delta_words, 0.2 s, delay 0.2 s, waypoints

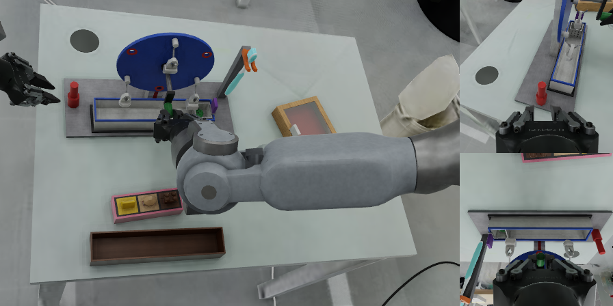R 121 751 448, -12 70 71, -98 0 -17, 14. L -87 815 489, 57 76 30, 47 0 -88, 29. Camera 880, 28 86 44, 95 -31 0

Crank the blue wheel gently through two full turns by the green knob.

R right 19 up 7 away 3 tipaway 0 close 14 L right 1 tipaway 0 open 1
